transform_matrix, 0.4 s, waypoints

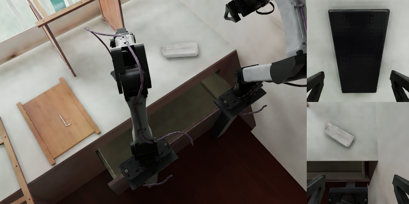R 188 -289 318, 46 -2 -89, 0 -100 2, 90. L 327 98 36, -3 0 -100, -1 -100 0, 89. Camera -205 355 1013, 35 -25 -90, -58 -81 0
right matrix: 0.890 0.002 0.457 0.188 0.010 -1.000 -0.015 -0.289 0.457 0.018 -0.889 0.318; gripper: 0.090
left matrix: 0.999 -0.009 -0.033 0.327 -0.009 -1.000 -0.001 0.098 -0.033 0.001 -0.999 0.036; gripper: 0.089

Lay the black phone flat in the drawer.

right matrix: 0.889 0.002 0.457 0.188 0.010 -1.000 -0.015 -0.289 0.457 0.018 -0.889 0.318
left matrix: 1.000 -0.012 -0.028 0.329 -0.012 -1.000 -0.003 0.096 -0.028 0.004 -1.000 0.010; gripper: 0.090
